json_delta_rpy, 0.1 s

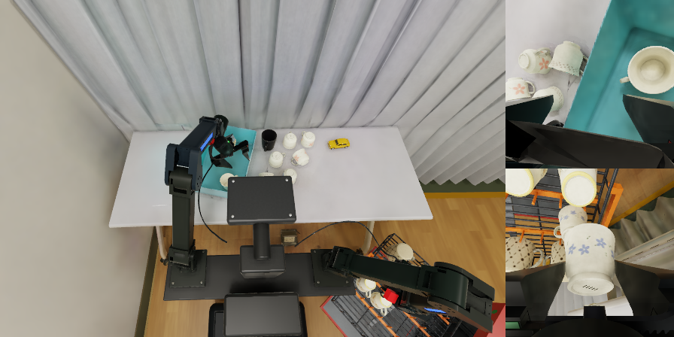R -28 -496 -6, 46 -27 -85, 62 78 9, 59. L 393 78 139, -15 -48 -87, -18 87 -45, 84. Camera -84 23 993, 47 0 -88, 0 -100 0

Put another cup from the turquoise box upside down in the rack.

{"right": {"position": {"x": -13.7, "y": 4.1, "z": -4.7}, "rotation": {"roll": -0.8, "pitch": 0.9, "yaw": 0.4}, "grip": 0.21}, "left": {"position": {"x": 0.8, "y": 3.9, "z": -2.7}, "rotation": {"roll": 1.7, "pitch": -0.8, "yaw": -1.0}, "grip": 1.00}}
